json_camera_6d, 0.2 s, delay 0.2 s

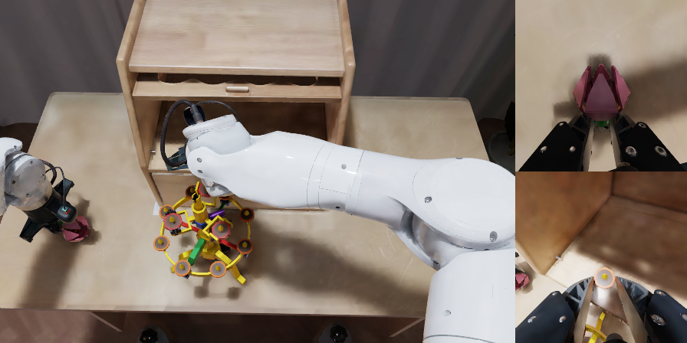R -116 -43 811, -28 -8 96, 90 -37 23, 33. L -444 123 917, -1 52 85, -39 78 -48, 19. Camera 861, 0 -52 -85
{"right": {"position": [-0.116, -0.043, 0.811], "rotation": [-0.334, -0.925, -0.178, 0.900, -0.370, 0.231], "gripper": 0.033}, "left": {"position": [-0.444, 0.123, 0.917], "rotation": [0.919, 0.343, -0.194, -0.394, 0.782, -0.482], "gripper": 0.019}}

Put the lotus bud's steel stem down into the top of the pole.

{"right": {"position": [-0.096, -0.051, 0.778], "rotation": [-0.379, -0.907, -0.184, 0.873, -0.417, 0.253], "gripper": 0.000}, "left": {"position": [-0.438, 0.107, 0.889], "rotation": [0.923, 0.322, -0.212, -0.385, 0.790, -0.478], "gripper": 0.000}}
